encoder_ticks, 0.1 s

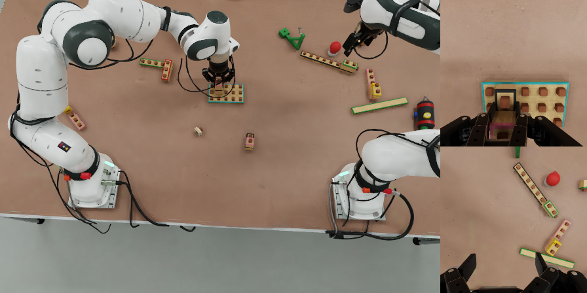R joints 12 -25 -1 -141 0 115 -21, 399 -448 301, 0 0 -100, 53 -85 0, 89. L joints -30 34 -22 -107 13 135 -59, 395 41 58, -9 0 -100, 2 -100 0, 32. Camera -307 -3 1138, 36 2 -93, 5 -100 -1
2180,1760,2032,440,2048,3358,1807,89,1708,2438,1797,833,2196,3583,1381,32

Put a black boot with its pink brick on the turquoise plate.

2180,1760,2032,440,2048,3358,1807,89,1707,2444,1798,832,2197,3588,1379,0
